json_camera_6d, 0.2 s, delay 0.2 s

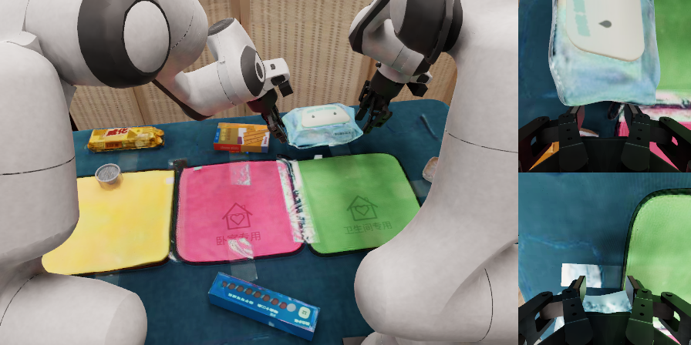R 278 -135 1031, -27 66 70, 14 75 -65, 47. L 57 -110 1015, 42 56 71, 14 73 -67, 47. Camera 771, -2 -66 -75
{"right": {"position": [0.278, -0.135, 1.031], "rotation": [0.954, 0.079, 0.289, 0.136, 0.746, -0.651], "gripper": 0.047}, "left": {"position": [0.057, -0.110, 1.015], "rotation": [0.896, -0.380, -0.230, 0.139, 0.733, -0.666], "gripper": 0.047}}

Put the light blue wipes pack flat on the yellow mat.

{"right": {"position": [0.213, -0.121, 0.998], "rotation": [0.950, 0.085, 0.301, 0.143, 0.740, -0.657], "gripper": 0.047}, "left": {"position": [0.013, -0.102, 0.983], "rotation": [0.889, -0.389, -0.241, 0.142, 0.735, -0.663], "gripper": 0.046}}
